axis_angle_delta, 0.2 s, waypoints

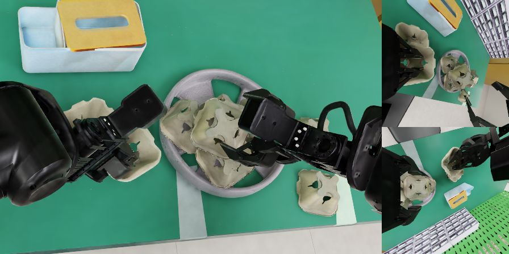R 461 -157 223, 60 29 -75, 78 -40 48, 85. L 448 12 125, 33 -55 -77, -86 -51 0, 26. Camera 149 203 887, 39 -35 -85, -13 -93 33

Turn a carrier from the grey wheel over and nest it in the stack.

right position: -0.4 0.3 -0.1; rotation: -0.86 -0.26 0.43 2.4; gripper: 8.5
left position: 0.0 -0.1 0.0; rotation: -0.05 -0.81 0.59 0.1; gripper: 4.3
